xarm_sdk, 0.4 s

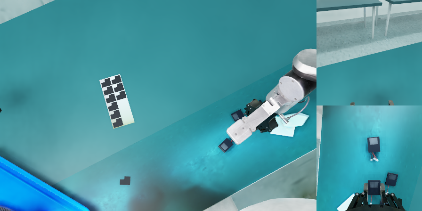R 265 -277 52, -4 20 -98, 98 20 0, 23. L 569 326 156, 79 -24 -57, -27 -96 2, 69. Camera 178 42 976, 25 -12 -96, -43 -90 0
right.set_servo_cartesian([265.4, -277.0, 51.9, 179.9, -11.8, 101.7])
right.set_gripper_position(287)
left.set_servo_cartesian([568.6, 325.7, 155.6, 177.8, -55.0, -14.0])
left.set_gripper_position(850)

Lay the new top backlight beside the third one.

right.set_servo_cartesian([277.6, -331.3, 48.3, 179.9, -11.7, 98.0])
right.set_gripper_position(162)
